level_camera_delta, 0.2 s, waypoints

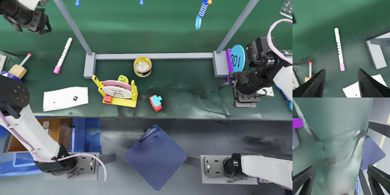R 317 594 197, 1 100 1, 1 1 -100, 75. L -385 489 425, 1 94 34, 93 12 -35, 47. Camera 715, -1 95 30, 100 2 0

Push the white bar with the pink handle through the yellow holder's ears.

R500500500500499500501 L471603507474486497501
